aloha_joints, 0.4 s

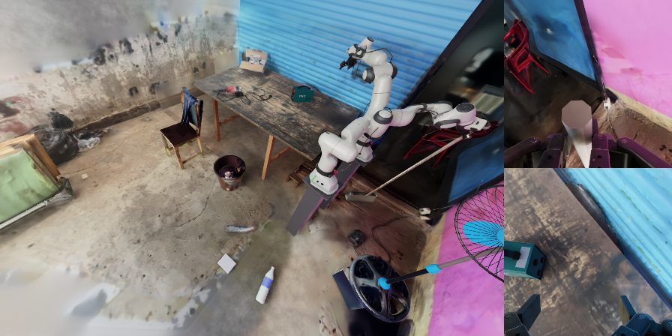R joints -16 25 -30 -79 24 127 -24, 629 -768 420, 42 -23 -88, -47 -88 1, 88. L joints 92 -75 88 -53 99 125 -10, -492 -531 407, -39 -65 -65, -72 66 -22, 23. Camera -281 1294 1109, 47 -46 -75, -64 -77 8
[1.597, -1.310, 1.538, -0.922, 1.731, 2.177, -0.171, 0.26, -0.283, 0.440, -0.531, -1.370, 0.411, 2.213, -0.412, 1.00]

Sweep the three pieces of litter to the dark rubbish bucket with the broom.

[1.607, -1.293, 1.530, -0.939, 1.721, 2.151, -0.186, 0.00, -0.283, 0.440, -0.531, -1.370, 0.411, 2.213, -0.412, 1.00]
